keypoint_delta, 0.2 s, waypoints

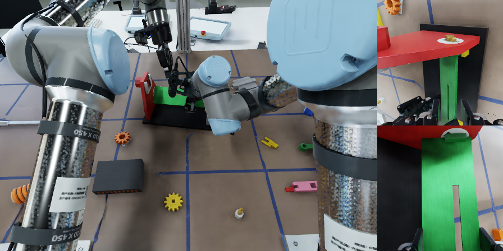R -16 553 617, -24 78 57, 13 -56 82, 68. L -83 488 673, 17 80 -57, 13 56 82, 29. Camera 612, -2 76 65, 100 2 0

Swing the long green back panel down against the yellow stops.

R497525473514442594500465508 L500500500501503504499498496
